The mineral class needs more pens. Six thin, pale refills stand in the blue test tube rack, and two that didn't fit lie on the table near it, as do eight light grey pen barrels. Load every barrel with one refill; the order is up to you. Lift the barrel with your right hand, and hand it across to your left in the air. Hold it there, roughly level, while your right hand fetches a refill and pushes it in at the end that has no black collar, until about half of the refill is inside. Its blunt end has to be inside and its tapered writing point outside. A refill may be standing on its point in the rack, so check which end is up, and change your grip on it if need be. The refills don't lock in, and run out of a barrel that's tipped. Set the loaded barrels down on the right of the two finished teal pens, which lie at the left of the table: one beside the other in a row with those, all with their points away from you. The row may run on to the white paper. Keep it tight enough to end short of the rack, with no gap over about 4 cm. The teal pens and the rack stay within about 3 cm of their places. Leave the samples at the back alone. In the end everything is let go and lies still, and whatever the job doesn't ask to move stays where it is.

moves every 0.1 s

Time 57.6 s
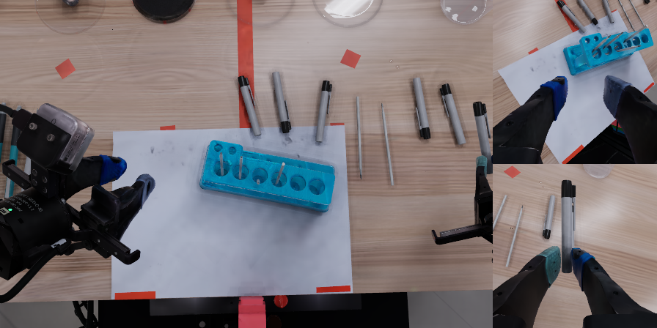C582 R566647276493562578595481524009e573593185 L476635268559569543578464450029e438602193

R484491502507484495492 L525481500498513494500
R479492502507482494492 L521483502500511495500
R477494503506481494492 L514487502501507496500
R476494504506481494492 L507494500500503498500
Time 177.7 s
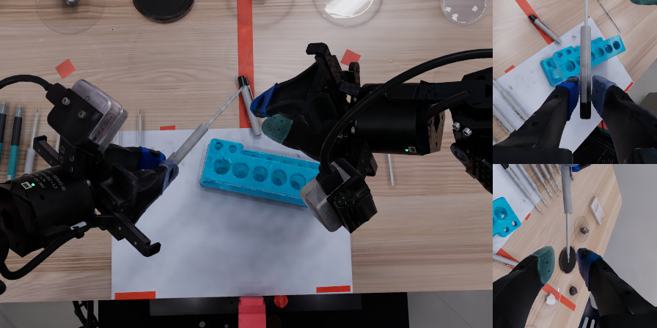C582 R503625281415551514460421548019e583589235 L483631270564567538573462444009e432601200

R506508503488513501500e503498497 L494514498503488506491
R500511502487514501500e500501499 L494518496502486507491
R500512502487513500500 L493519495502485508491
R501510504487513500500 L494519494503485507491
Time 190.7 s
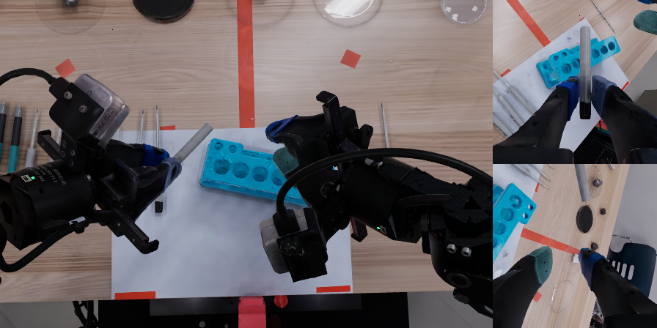C582 R507629276436562545473427563023e588587228 L485630270569565533568458440009e429599203

R515510505491517501500
R515511505491517502500
R514510506491517502500
R514511506491517501500
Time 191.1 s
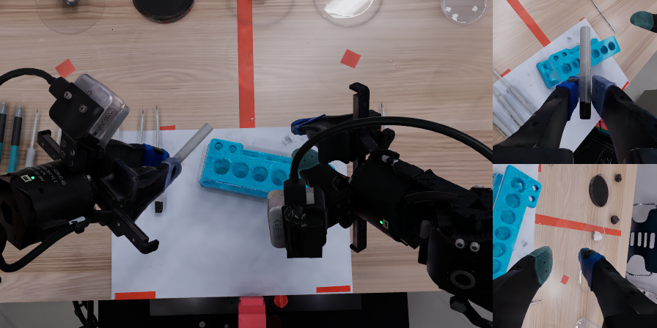C582 R512633278447568551492436577023e587589225 L484630270569565533568458440009e429599203

R514510506492518501500
R515511506491518501500
R515511506491517502500
R515511507491517501500e494509494
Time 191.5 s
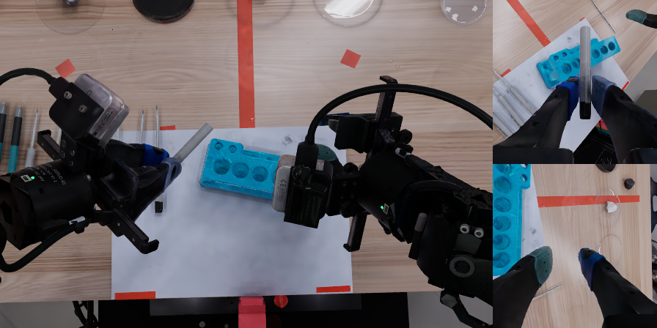C582 R518638280459574553513447584023e586591224 L484630270569565533568458440009e429599203

R515512505491517501500e492511494
R514511505491518502500
R516512505491518501500
R515511506491517501500
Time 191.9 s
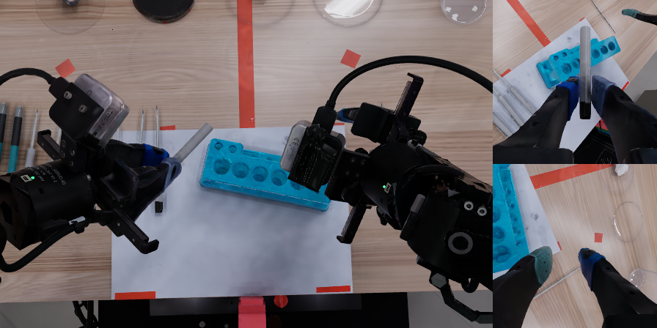C582 R523642282469580552532457585023e583595223 L484630270569565533568458440009e429599203

R516512506491518501500
R516511506491518501500
R515511505491518501500
R515511506491518501500
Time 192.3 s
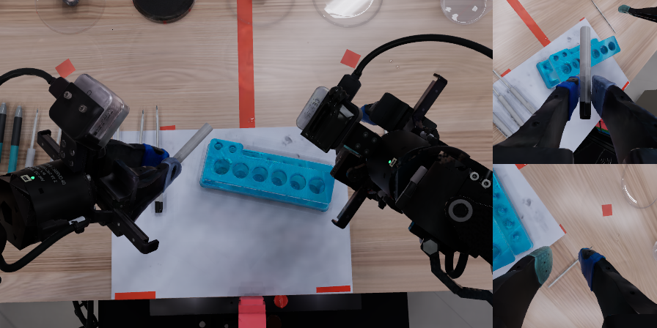C582 R530648283482588545555471578023e580598223 L484630270569565533568458440009e429599203

R515510507491517502500
R516509508492518501500
R516509508492518501500
R513510506491517502500
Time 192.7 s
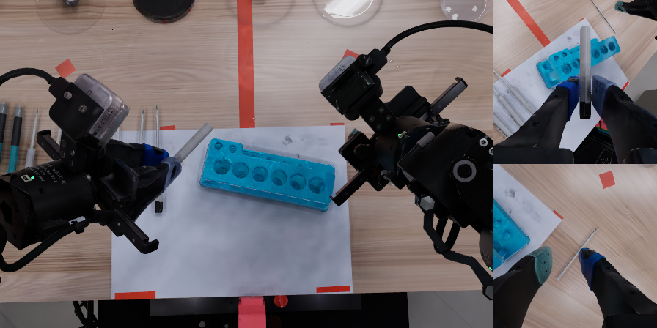C582 R535653284490593536573482566023e576600225 L484630270569565533568458440009e429599203

R514510507491518501500
R512509507491518501500
R511509506491518501500
R510509506492518501500
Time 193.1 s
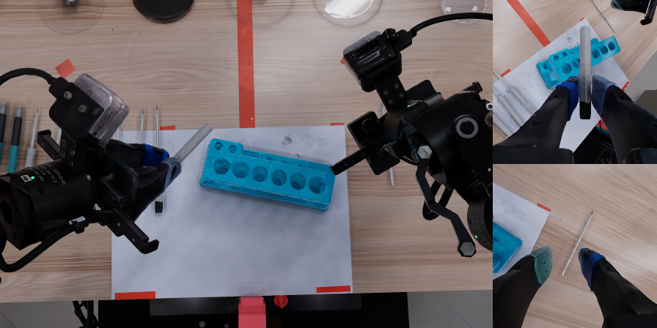C582 R539657286496597526586490550023e572602228 L484630270569565533568458440009e429599203

R510509505491518501500
R510509505491517501500
R509508506493515501500
R507505504495512501500
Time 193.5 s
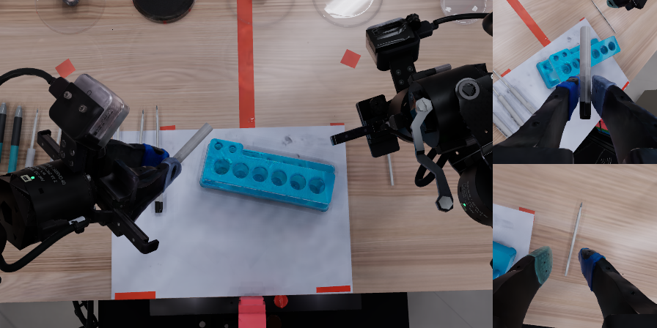C582 R543661287500599513596496528023e568604232 L484630270569565533568458440009e429599203

R506504503496510501500
R505504504496509501500
R505504504495509500500e500495512
R504502503496508500500e502494511
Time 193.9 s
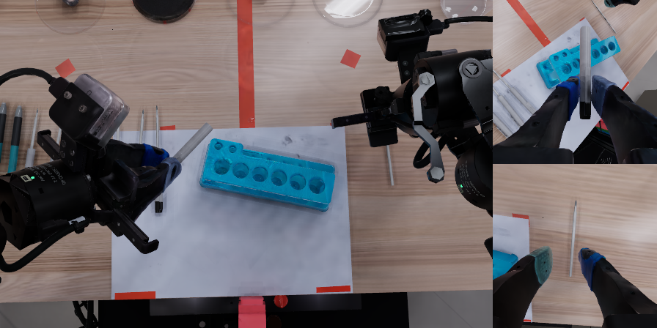C582 R544664287499600506599500516023e566603235 L484630270569565533568458440009e429599203

R506501504498506500500
R507502504498507500500
R505501503499505500500
R502499503
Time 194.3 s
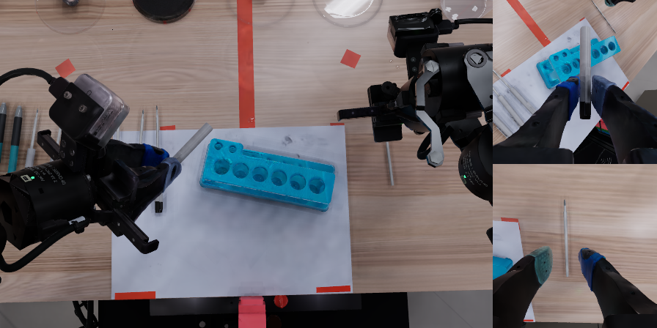C582 R546665287500600503599499510023e566602236 L484630270569565533568458440009e429599203

R500498503
R500498503
R500498503
R500499502
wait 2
R499508501
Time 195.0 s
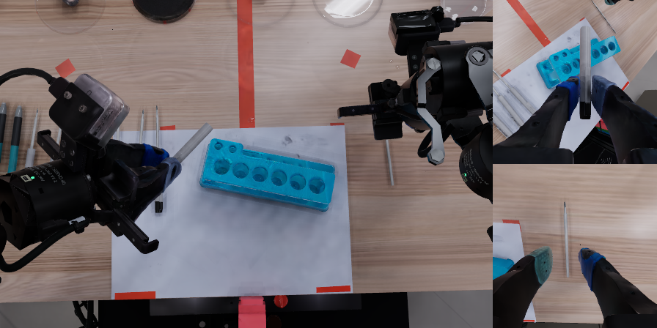C582 R546665288500600504600500509023e566603236 L484630270569565533568458440009e429599203

R498517501500499500500
R498522498
R500523498
R501517498
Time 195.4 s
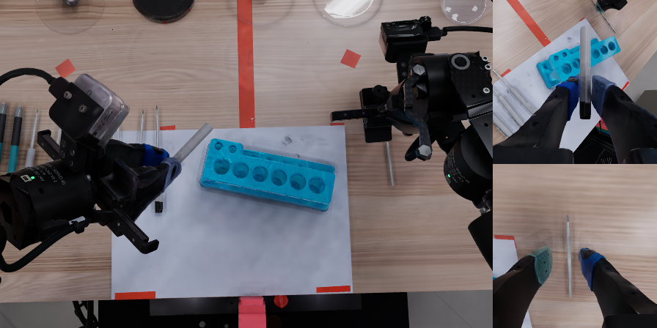C582 R545673288499600504600501509023e563604237 L484630270569565533568458440009e429599203

R501509498
R500503500500499499476
R500502499500499499476
R502502498499499499490
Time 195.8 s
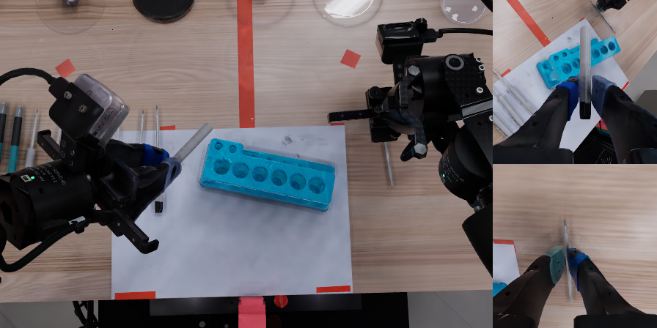C582 R545674288499600504600501509002e562604238 L484630270569565533568458440009e429599203

R503502498
R503494498
R502486498
R498475500502503505498
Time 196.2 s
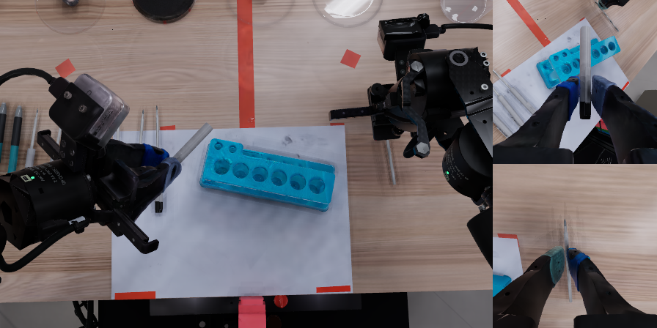C582 R544670288498600503600501509002e563603237 L484630270569565533568458440009e429599203

R497469500504507510498
R497467500505509513498
R495468500505510514498
R493470500505510514498e518494487
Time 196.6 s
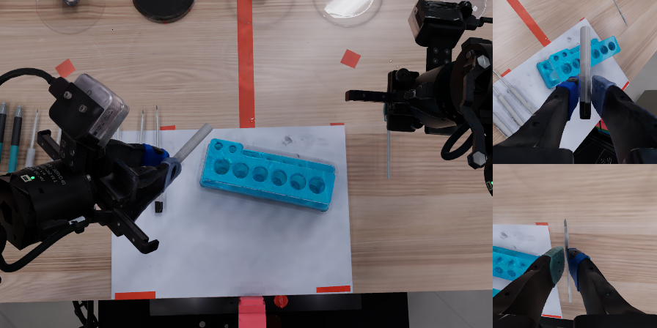C582 R542658289483598510598517498002e569603232 L484630270569565533568458440009e429599203

R493471501505510514498e517494487
R492474503506509513498
R488476503506510515498
R484480504505510515498
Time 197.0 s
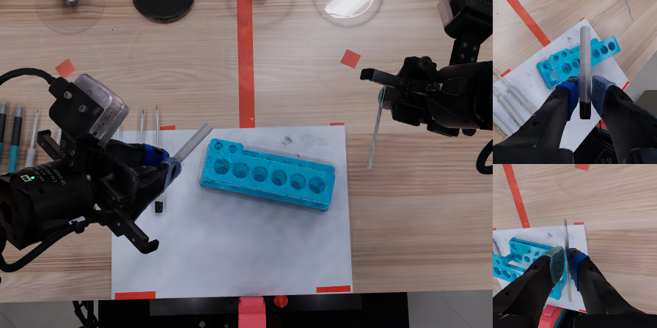C582 R537646291463590522590541484002e572602227 L484630270569565533568458440009e429599203

R482483505505510514498
R478485506505510515498
R477486507505510515498
R476486507505510515498
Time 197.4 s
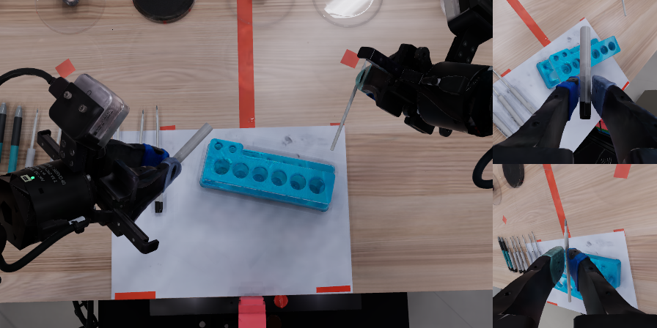C582 R529640294449579535576560475002e568606223 L484630270569565533568458440009e429599203

R476486507505510516498
R476487507505510516498
R477487507504511515498
R477487507504510515498
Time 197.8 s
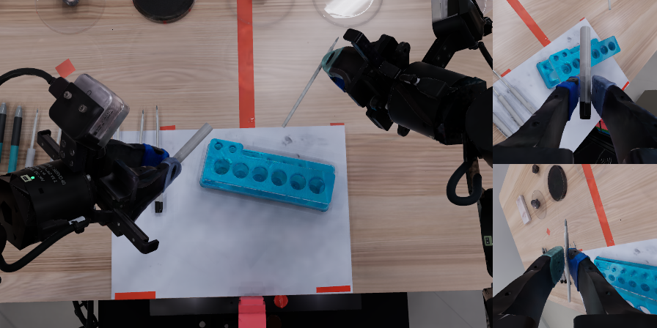C582 R519634297440563549557577470002e559610219 L484630270569565533568458440009e429599203

R478487506505509514498e465509489
R486492503503506509499e473506492
R487494501502505508499
R488494501503505507499
